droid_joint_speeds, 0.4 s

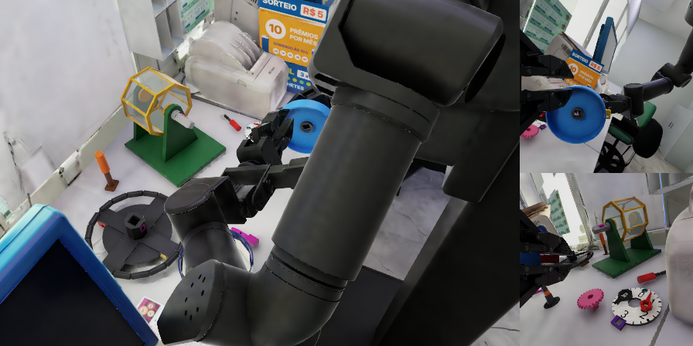R joints 23 -46 36 -106 -121 3 15, 285 -82 110, 67 67 -32, -41 -3 -91, 14. L joints -14 52 -59 -99 -41 -44 10, 218 -28 225, 7 -99 -9, -46 5 -89, 19. Camera -21 596 847, 27 -58 -77, -90 -43 0

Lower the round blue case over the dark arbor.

[-0.07, 0.02, 0.01, 0.08, -0.24, 0.21, 0.00, 1.00, 0.00, 0.00, 0.00, 0.00, 0.00, 0.00, 0.00, 0.81]
